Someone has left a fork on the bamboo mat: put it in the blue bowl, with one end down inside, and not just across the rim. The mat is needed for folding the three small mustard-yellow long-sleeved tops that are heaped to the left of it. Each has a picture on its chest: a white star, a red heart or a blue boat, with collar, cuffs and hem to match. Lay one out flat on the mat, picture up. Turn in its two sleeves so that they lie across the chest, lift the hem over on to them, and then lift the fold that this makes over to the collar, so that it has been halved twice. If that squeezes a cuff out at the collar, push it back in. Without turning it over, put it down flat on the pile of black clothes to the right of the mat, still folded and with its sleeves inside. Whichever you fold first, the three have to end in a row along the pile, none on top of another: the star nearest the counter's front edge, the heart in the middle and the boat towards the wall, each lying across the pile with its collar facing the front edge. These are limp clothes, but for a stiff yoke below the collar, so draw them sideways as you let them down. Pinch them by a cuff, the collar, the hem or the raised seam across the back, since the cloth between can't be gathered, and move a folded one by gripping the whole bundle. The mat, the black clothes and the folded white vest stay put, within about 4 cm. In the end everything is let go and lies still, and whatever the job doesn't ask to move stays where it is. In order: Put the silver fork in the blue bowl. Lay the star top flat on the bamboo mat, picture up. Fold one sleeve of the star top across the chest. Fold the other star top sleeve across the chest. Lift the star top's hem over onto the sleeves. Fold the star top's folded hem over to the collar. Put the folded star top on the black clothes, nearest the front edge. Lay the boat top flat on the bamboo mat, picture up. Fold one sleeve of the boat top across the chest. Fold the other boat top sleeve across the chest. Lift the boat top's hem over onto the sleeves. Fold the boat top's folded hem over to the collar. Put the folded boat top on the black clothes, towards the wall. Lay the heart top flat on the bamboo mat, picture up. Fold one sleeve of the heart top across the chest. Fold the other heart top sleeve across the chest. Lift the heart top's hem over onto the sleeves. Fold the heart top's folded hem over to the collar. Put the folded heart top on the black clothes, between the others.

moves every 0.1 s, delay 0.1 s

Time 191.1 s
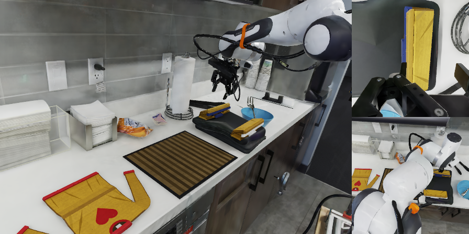C525 R562593529485598516433478571069e607506405

R462506413495498495490
R459504405496498496500
R458502400497498496492
R460501399497498496495
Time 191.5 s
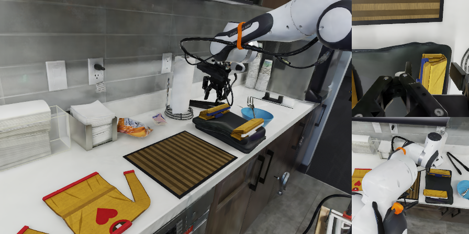C525 R548595505489599510430485570057e606498394

R461501400497499496491
R462501403497499497495
R462501405498499497492
R461502408498499497495
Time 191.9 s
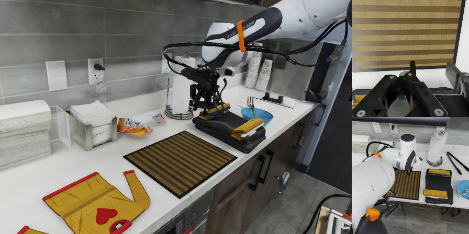C525 R533596474493600506427491568048e607490380

R460502409498499497490
R459502410498499497495
R459505412497499496490
R459508412497499496495
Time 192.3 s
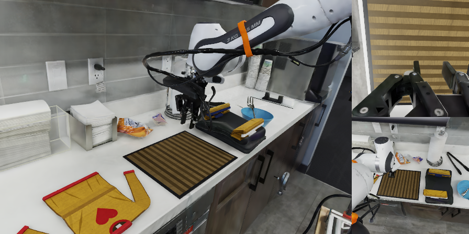C525 R519598444495600503425494566037e608487371

R459512414497499496492
R460515416497499496500
R461519420498500496500
R460523424499501497500
